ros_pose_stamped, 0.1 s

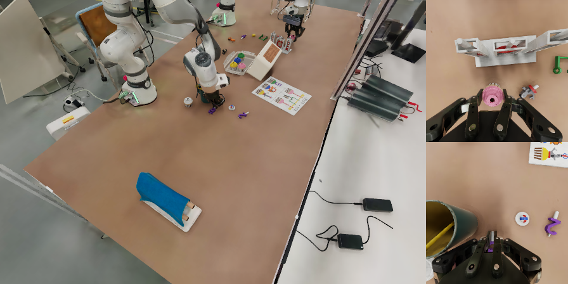R 418 -404 16, 1 26 -97, 100 -5 0, 13. L 575 434 40, 0 0 -100, -97 23 0, 52. Camera 861 -1148 858, -32 50 -81, 86 50 -3
right_pose: {position: {x: 0.4182, y: -0.4044, z: 0.0162}, orientation: {x: -0.719, y: -0.683, z: -0.093, w: 0.089}}
right_gripper: {position: 0.0131}
left_pose: {position: {x: 0.5749, y: 0.4343, z: 0.0398}, orientation: {x: -0.620, y: 0.785, z: -0.001, w: 0.002}}
left_gripper: {position: 0.0524}

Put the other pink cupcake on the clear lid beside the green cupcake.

right_pose: {position: {x: 0.4161, y: -0.4053, z: 0.0176}, orientation: {x: -0.720, y: -0.682, z: -0.093, w: 0.089}}
right_gripper: {position: 0.0000}
left_pose: {position: {x: 0.5706, y: 0.4292, z: 0.0780}, orientation: {x: -0.621, y: 0.784, z: 0.000, w: 0.000}}
left_gripper: {position: 0.0520}
